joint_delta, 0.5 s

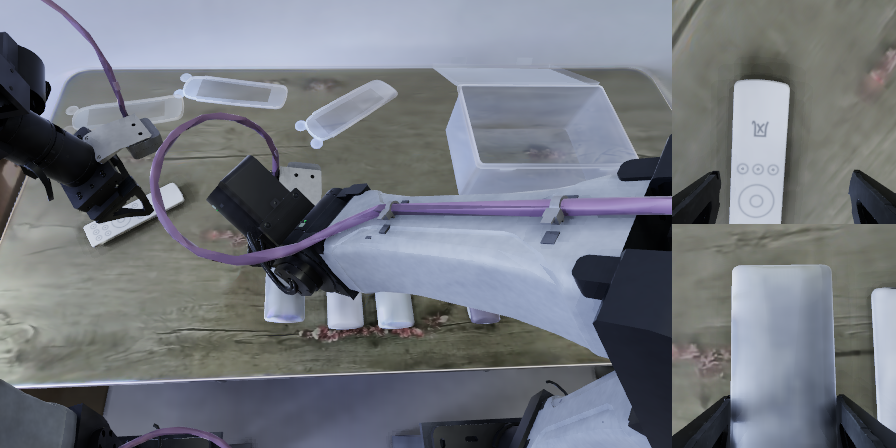R joints 51 100 54 -16 17 50, 282 45 60, 51 17 -84, 0 -98 -19, 52. L joints 15 106 72 -52 20 66, 348 264 76, 15 -31 -94, -80 -60 7, 67. Camera 34 0 557, 47 -5 -88, -4 -100 3

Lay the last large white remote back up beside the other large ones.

R516562521468551495485 L508531518502459550500
